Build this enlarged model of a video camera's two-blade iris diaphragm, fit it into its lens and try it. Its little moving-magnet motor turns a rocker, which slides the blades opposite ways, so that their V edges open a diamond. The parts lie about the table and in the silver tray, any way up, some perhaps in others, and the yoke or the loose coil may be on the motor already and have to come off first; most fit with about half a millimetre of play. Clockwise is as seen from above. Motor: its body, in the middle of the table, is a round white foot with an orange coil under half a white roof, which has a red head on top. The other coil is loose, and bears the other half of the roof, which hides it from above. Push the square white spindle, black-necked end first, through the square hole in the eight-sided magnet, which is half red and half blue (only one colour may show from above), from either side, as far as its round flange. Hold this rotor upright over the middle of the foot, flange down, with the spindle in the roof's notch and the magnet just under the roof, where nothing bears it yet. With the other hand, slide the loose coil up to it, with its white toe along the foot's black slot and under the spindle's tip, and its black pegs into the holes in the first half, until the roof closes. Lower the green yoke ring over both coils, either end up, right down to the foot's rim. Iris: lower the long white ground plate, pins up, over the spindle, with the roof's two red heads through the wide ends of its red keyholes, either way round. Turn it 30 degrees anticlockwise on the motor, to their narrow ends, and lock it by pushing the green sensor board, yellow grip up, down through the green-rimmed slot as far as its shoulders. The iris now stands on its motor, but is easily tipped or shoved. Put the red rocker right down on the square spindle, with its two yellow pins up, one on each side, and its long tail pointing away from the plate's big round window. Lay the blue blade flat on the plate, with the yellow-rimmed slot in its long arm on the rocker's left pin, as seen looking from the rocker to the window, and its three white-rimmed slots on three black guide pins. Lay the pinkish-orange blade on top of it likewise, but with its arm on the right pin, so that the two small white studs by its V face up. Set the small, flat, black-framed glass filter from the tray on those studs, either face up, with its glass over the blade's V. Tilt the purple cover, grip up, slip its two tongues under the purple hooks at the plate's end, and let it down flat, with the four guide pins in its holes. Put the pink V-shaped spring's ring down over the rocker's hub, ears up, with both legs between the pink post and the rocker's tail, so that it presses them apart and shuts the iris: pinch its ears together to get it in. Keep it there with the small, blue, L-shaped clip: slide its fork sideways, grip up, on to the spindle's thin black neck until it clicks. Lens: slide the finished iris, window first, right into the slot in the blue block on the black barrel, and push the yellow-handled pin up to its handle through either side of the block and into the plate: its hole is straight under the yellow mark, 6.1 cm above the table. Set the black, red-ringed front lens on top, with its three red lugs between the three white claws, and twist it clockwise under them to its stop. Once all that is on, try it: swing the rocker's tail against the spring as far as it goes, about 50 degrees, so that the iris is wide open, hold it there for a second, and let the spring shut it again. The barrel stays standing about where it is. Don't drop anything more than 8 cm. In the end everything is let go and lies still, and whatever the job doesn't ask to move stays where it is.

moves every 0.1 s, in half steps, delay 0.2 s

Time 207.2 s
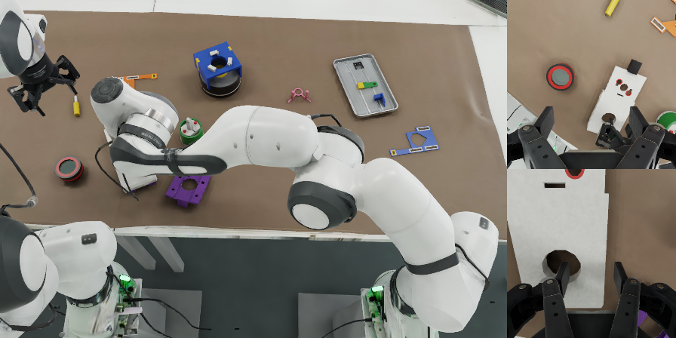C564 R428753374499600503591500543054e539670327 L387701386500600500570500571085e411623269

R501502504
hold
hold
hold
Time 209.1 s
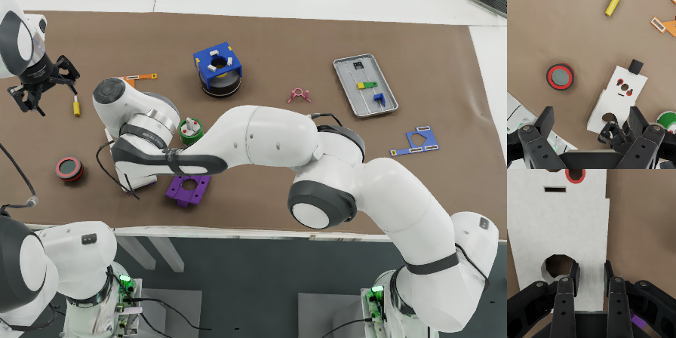C564 R428754375498600503591500542030e539670327 L387701386500600500570500571085e411623269

hold
hold
hold
R496502499
R496502499
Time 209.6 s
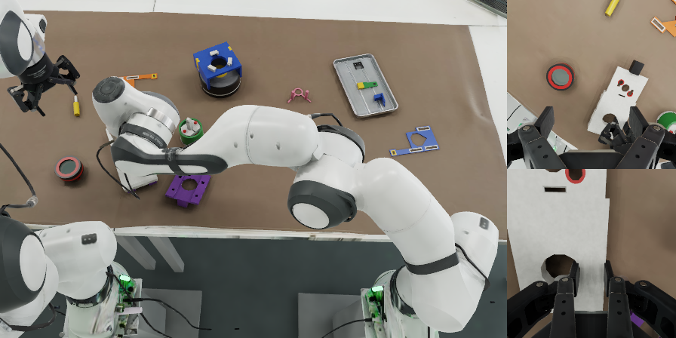C564 R429753375499600503591500542030e539670327 L387701386500600500570500571085e411623269

R496502499
R496502499
R496502499
R496502499
R496502499
R496502501
R496502501
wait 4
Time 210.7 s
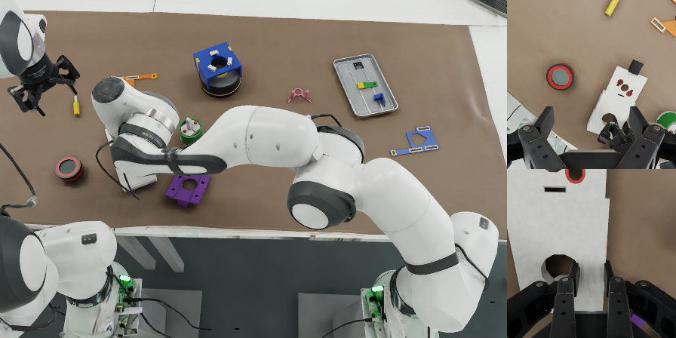C564 R428753375498600503591500542030e539671327 L387701386500600500570500571085e411623269

hold
hold
R501482499 L500500500500500500460
R501464499 L500500500500500500460
R504440501500506506490 L500500500500500500460
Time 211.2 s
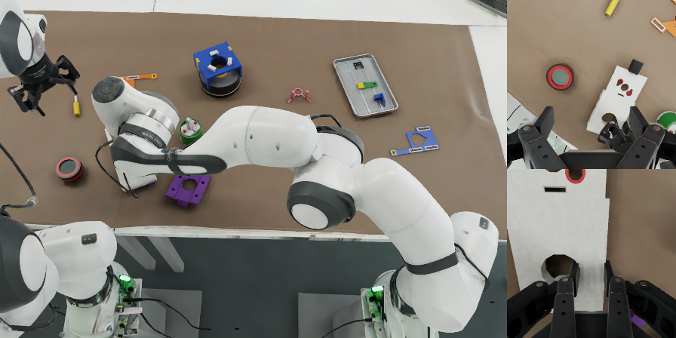C564 R428754375498600503591500542030e539671327 L387701386500600500570500571085e411623269

R507420501500514511490 L500500500500500500472
R518414504499524521490 L500500500500500500487
R530414507497534528490
R547422507494538531490
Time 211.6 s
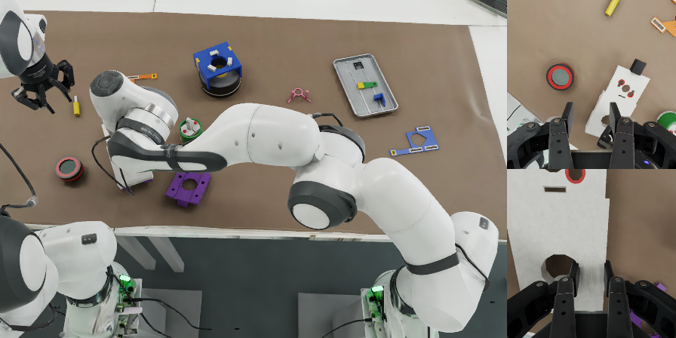C564 R426748375495600502592504539030e540668327 L387701386500600500570500571043e411623269

R564430504491540531490
R572436499490540532490
R578440496489540531490
R582446495487540532490
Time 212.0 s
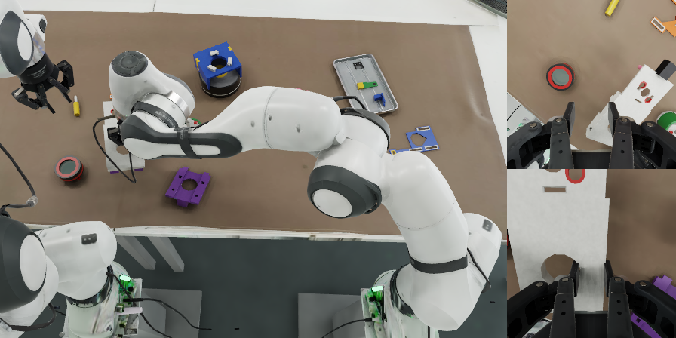C564 R426736379477597501595522522030e548656328 L387701386500600500570500571041e411623269

R585450495486540531490
R586454496484540532490
R588456497483540531490
R589458499482538530490
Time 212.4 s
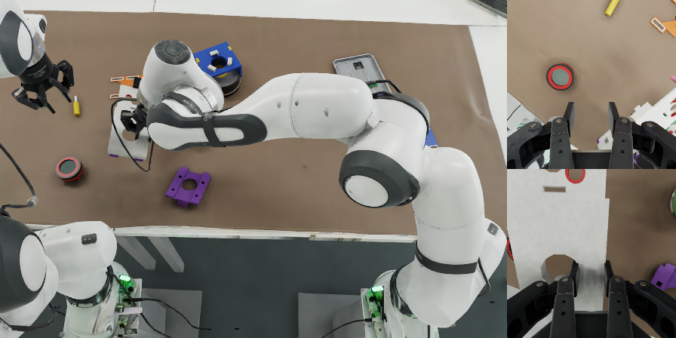C564 R432729382460591499591540501030e560643327 L387701386500600500570500571041e411623269

R589462502483536528490
R592464504484532530490 L527500510500494489500
R592468507484530530490 L554502520501488479500
R590472506484528527490 L578502530500482469500
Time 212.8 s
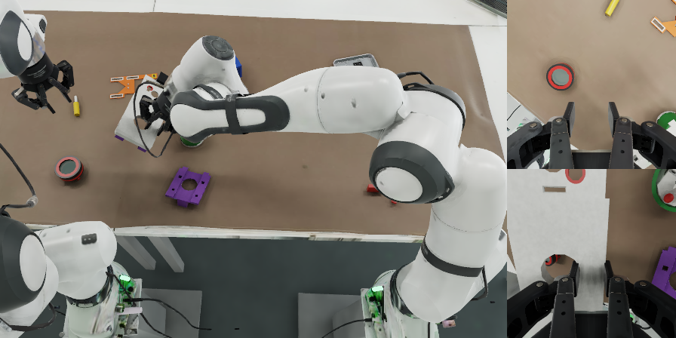C564 R439722385444582497581554476030e570635326 L387701386500600500570500572041e411623269

R589476507484526524490 L592502538499480462500
R575484502490520516490 L575504536497484469500
R574486503490520516490 L575504541496484467500
R572486502486520517490 L579504548493482465500
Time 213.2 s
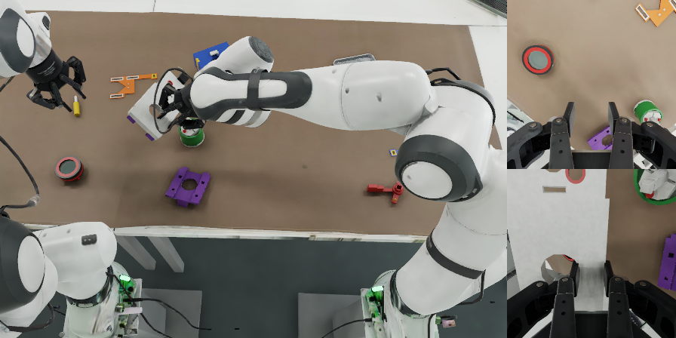C564 R447718388429571496565563457030e578631325 L397701388514599502563489577041e411622270

R566490499490516513490 L566502547494484469500
R572492502487516513490 L569504550493484467500
R575490499484516516490 L578502553493484465500
R568492495486512514490 L566502547494486469500
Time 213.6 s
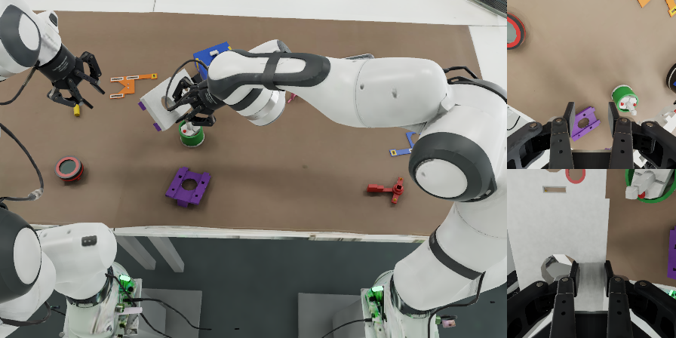C564 R453715391421562497553565445030e583628324 L409701392529596502553482583041e409621273

R572492496483512514490 L571504551493484467500
R575492496482514516490 L575504555493482465500
R568496492484510513490 L563504553493484470500
R571496492483510514490 L566506555492484469500
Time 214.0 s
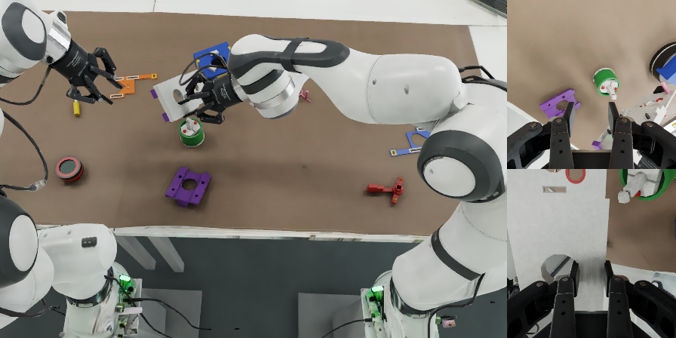C564 R458713394414551497540563433030e586627323 L420701396544590502544476587041e408620277

R572496493479510515490 L573504560490482465500
R566498490483510511490 L563504555492484469500
R571500495482510513490 L566506558492484469500
R574500495479510515490 L572506561489484466500
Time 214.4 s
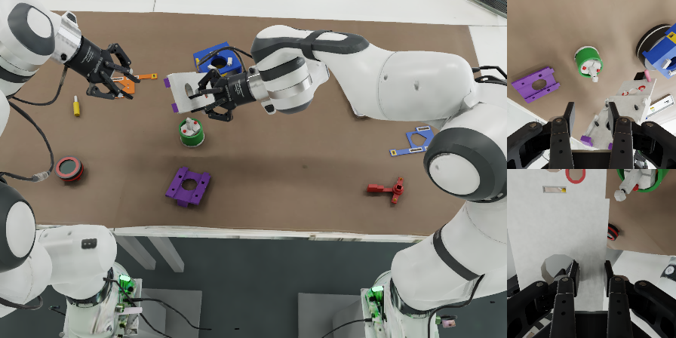C564 R464711396409540496529558423030e589626323 L431701400558581502533474591041e406619282

R568502492482508513490 L561506555490486470500
R572502493479508515490 L565510557489486469500
R574500495474508517490 L572510561487484467500
R564502490479506513490 L562508557489486472500
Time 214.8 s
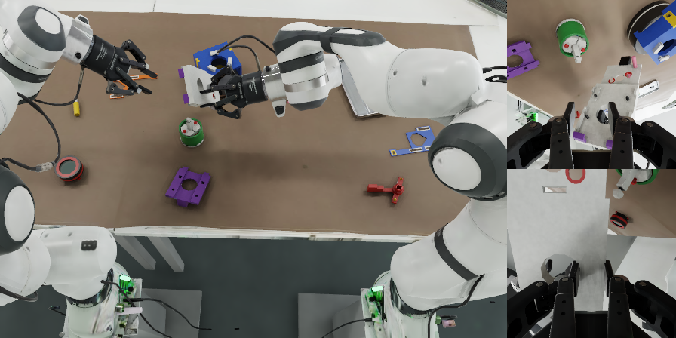C564 R470709399405530496519550415030e592626323 L442701404570571502523474594041e405619288

R568502492475506514490 L566512558487486470500
R566500493470506515490 L573510560485484467500
R557502489472504514490 L562512557487486473500
R559504492470504515490 L568514557486488472500
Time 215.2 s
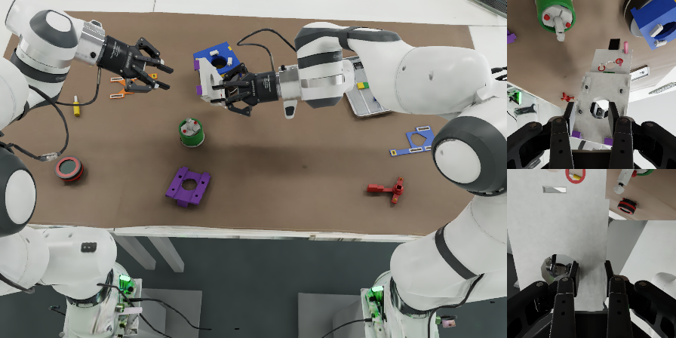C564 R477707402402518496511542410030e595626324 L453700408581559502514477596041e404618294

R559506495465502518490 L573514560485488467500
R552508493467502515490 L565514554486488472500
R554510497466502517490 L572518553485490470500
R552510499465500518490 L575516553483492469500
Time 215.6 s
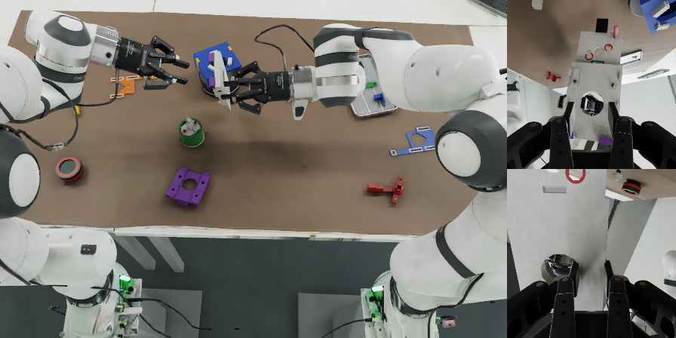C564 R484705404400508496507530405030e597626326 L463700412589545504505482598041e404619301

R547508496469500517490 L566514550486494472500
R545508494469498517490 L561516547487494473500
R541506493470498515490 L552516544490494476500
R537504492472496514490 L547516538490496479500
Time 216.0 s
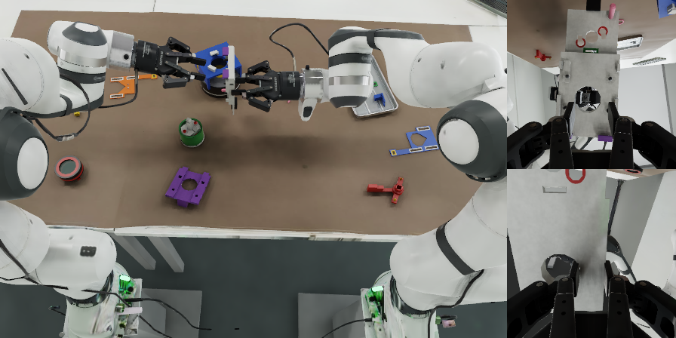C564 R490704406400497495504518402030e600628330 L474700416595532504500490600041e405620309

R533504490475498511490 L541516535493496482500
R524506487480498508490 L528516534496496487500
R516508484486498503490 L523516531497496489500
R510510482489498500490 L520516528499496490500
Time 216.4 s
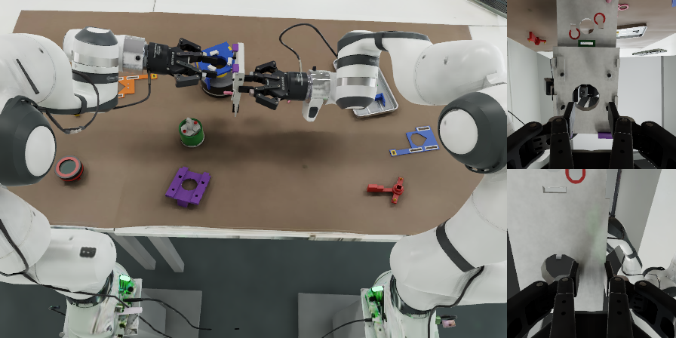C564 R495703408401488495504508400030e602630333 L481701418597523503497496600041e405621315

R507510482490498499490 L521516527499498490500
R507508482492498500490 L523516526499498490500
R507508482493498499490 L524518527499496487500
R507510482493498499490 L523518528499496487500
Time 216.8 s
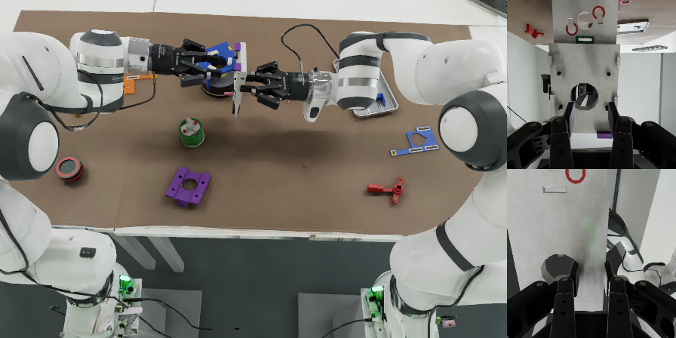C564 R495703408401486495504505400030e603630334 L483701419598519503497499600041e406621317

R507508484 L517520526500496492500
R507504487 L511520525501498496500
R506500492 L506516525
R504498496 L503514525
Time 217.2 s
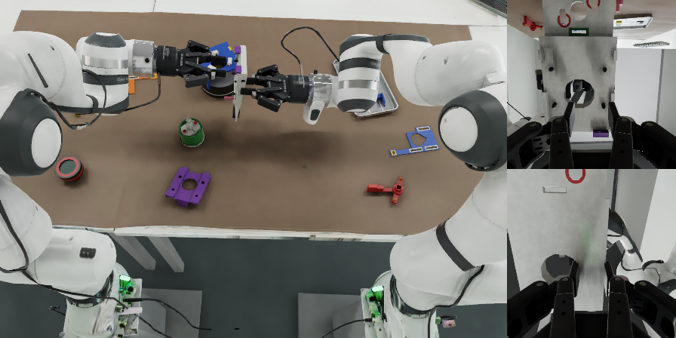C564 R496704406401486495505502400030e603630334 L486701419599515503496501600041e406622319

R501496496 L503516523
R499496496 L503518523
R499496496 L503518520
R499496496 L503514517
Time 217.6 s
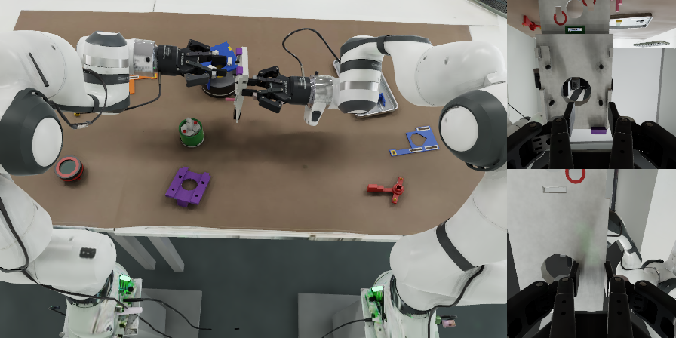C564 R496705406401486495505501400030e603630334 L486701420599515503496501600041e406622320

R499498496 L500508511
L500500506
L499496501
L499494499
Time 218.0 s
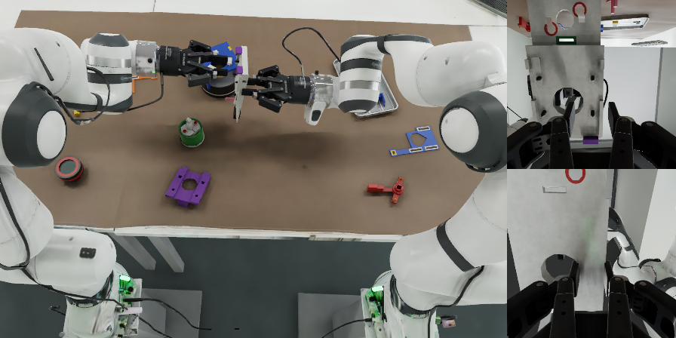C564 R496704406401486495505502400030e603630333 L487703422599514504496500600041e406624324

L497496497
L497498497
L496498496
L496498496
L496498496
L496498496
L497498494
L497500494
L499500493
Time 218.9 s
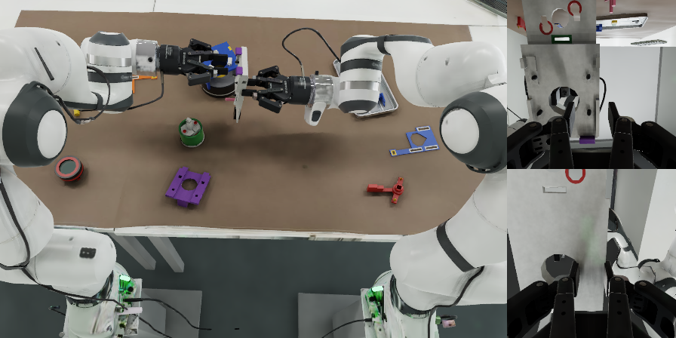C564 R496704406401487495505502400030e603629333 L487703423599514504496500600042e406624324

L499502496
hold
hold
hold
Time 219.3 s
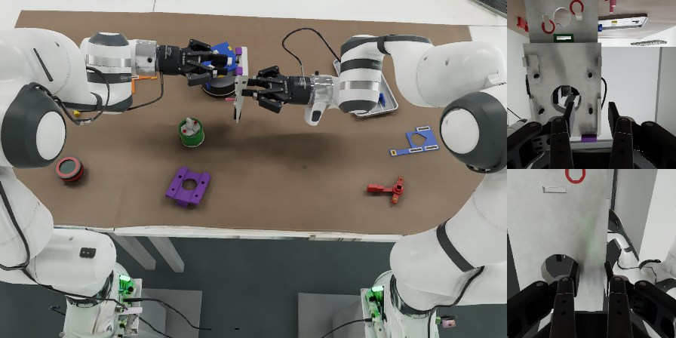C564 R496704406401487495505502400030e603629333 L487703422599514504496500600042e406623323

hold
L508500500
L514500500
L520500500
L524502501
L524502501500500497500
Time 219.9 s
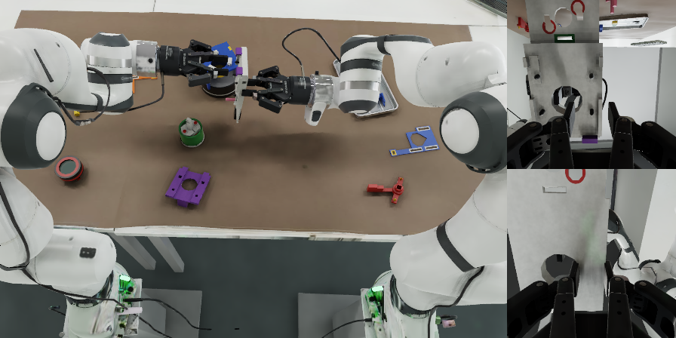C564 R496704406401487495505502400030e603629333 L488703422599514504496500600042e407623323

L525502503
L525504503
L525508506
L521508504
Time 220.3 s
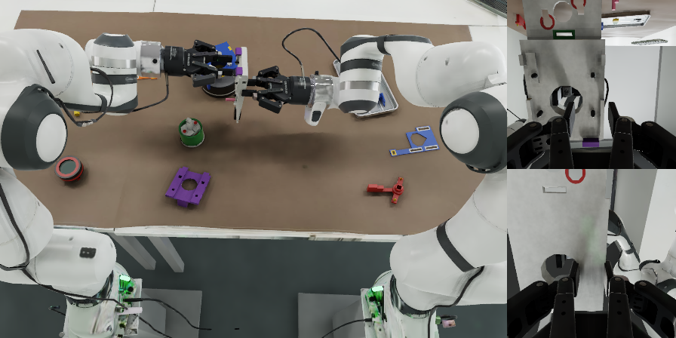C564 R496704405401487495505502400030e603629333 L490702422599514505495500600042e407623323

L523510506
L524510507
L527510507
L528510509
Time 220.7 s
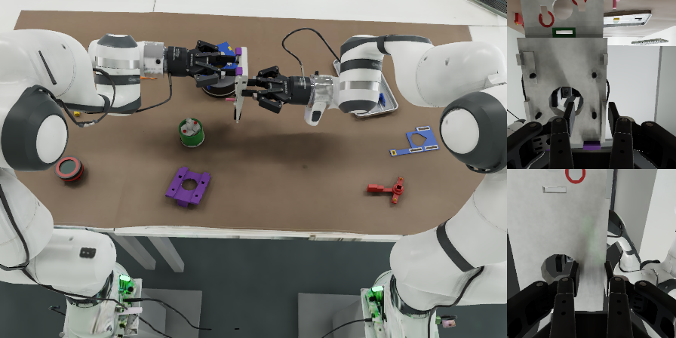C564 R496704405401487495505502400030e603629333 L492702421599513505495500600042e407623323

L523510509
L518510510
L514510511
L513510513
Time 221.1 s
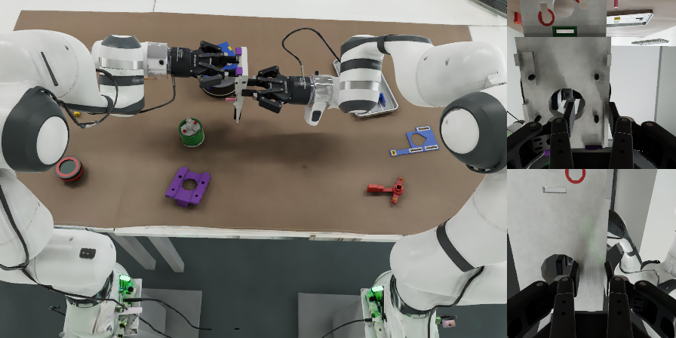C564 R496704406401487495505502400030e603629333 L494703421599514505495500600042e408623323

L513510513
L511508511
L508506511
L503504511
L499502507
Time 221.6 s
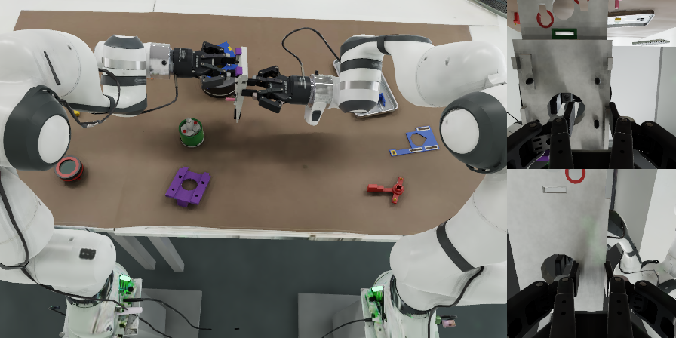C564 R496704406401487495505502400030e603629333 L496703421599514505495500600042e408624324

L497498503
L499496499
L499496496
L500496494
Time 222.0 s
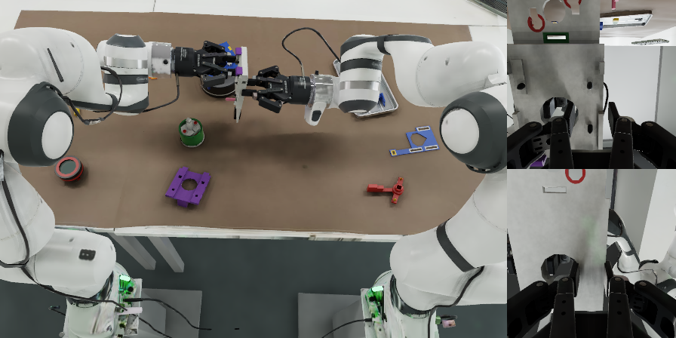C564 R496704406401487495505502400030e603629333 L496704423599513505495500600042e409625326

L497496494
L497496494
L497496494
L497496494
L497496494
L497496494499500499460
L497498494500500500460
L499498496500500500460
L497498497499498501470
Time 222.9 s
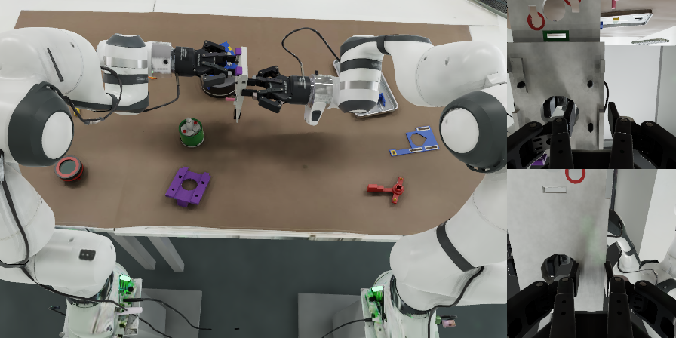C564 R496704406401487495505502400030e603630333 L496704423599513504496500600036e409625326

L497498497499498501470
L499500496499498501470
L500500497
hold
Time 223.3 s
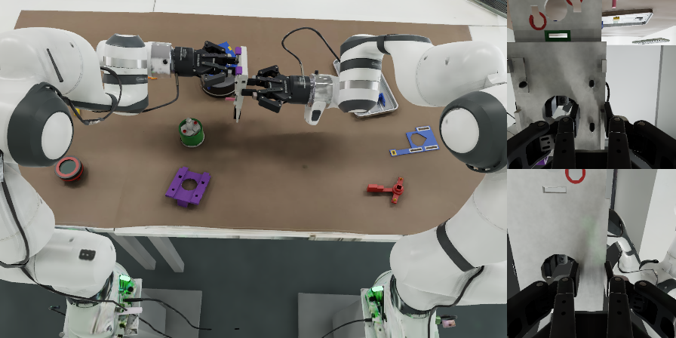C564 R496704406401487495505502400030e603630333 L496704423599513505495500600030e408624325

hold
R504502501
R504502501
R504502501
R504502501
R504502501
R504500501
hold
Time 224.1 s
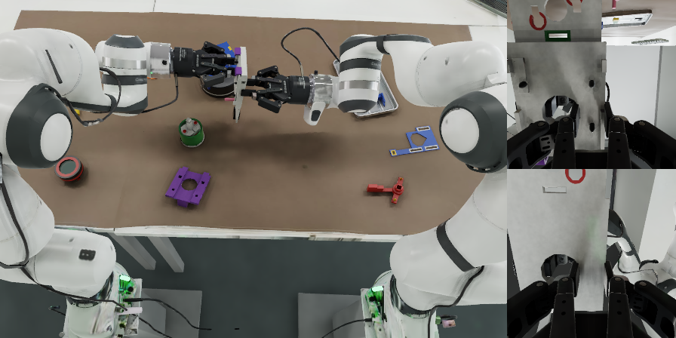C564 R496704405401487494505502400030e603630333 L496704422599513505495500600030e408624325

R501500501500502500514
R501500501500502500512
R501500501500502500512
R500498500501502501506
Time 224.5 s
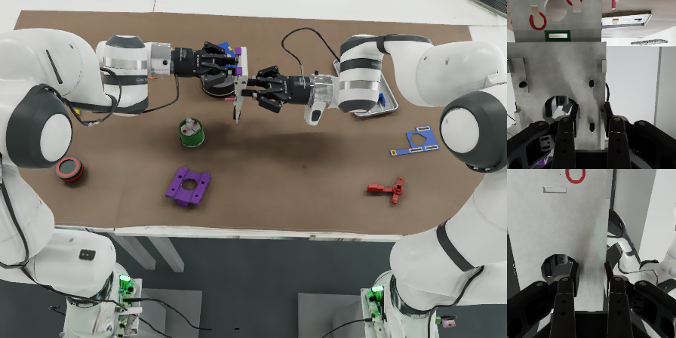C564 R496704406401487495505502400033e603630333 L496704422599514505495500600030e409624325

R497498497 L499494501
R494498494 L497494503
R494498494 L497496503
R496498496 L497496503
